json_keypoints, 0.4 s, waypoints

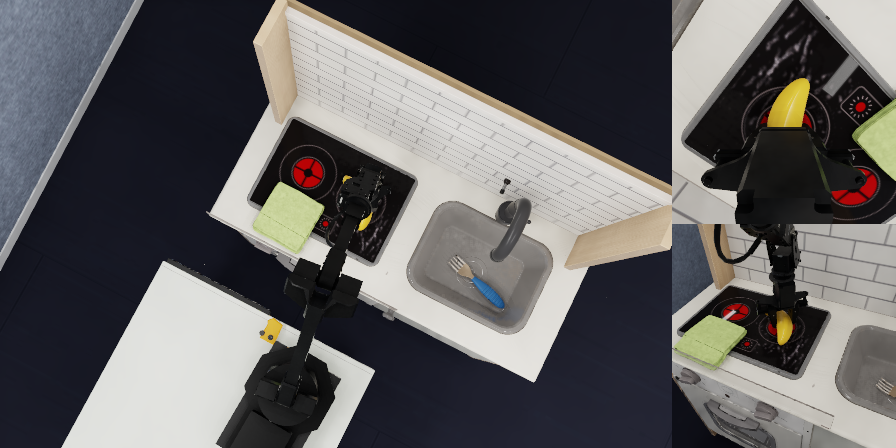R 378 63 28, -1 0 -100, -70 71 1, 31. Camera 147 0 1445, 11 6 -99, 50 -86 1
{"arm": {"points": [379.8, 62.1, 148.1, 396.4, 44.3, 27.8, 360.3, 80.9, 28.4]}}

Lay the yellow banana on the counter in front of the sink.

{"arm": {"points": [354.5, 17.4, 175.6, 364.0, 10.4, 55.5, 343.8, 25.5, 55.7]}}
